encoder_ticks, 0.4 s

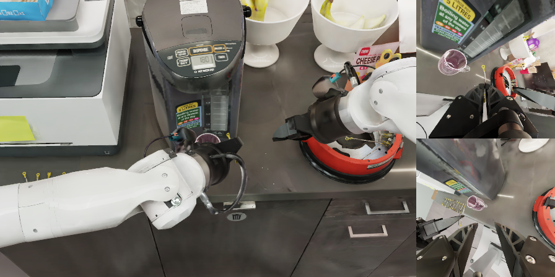R joints 47 -38 -57 -95 140 45 6, 493 -165 174, 29 55 -78, 32 -83 -47, 31. L joints -4 -51 10 -116 -158 -23 40, 473 -60 155, 63 -51 -59, 11 -69 72, 2. Camera 17 12 869, 57 -3 -82, -6 -100 0
2588,1614,1400,967,3641,2556,2116,31,2007,1462,2156,723,254,1789,2499,2

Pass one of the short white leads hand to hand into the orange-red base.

2624,1608,1359,909,3771,2484,2039,30,2042,1427,2144,733,258,1749,2455,0
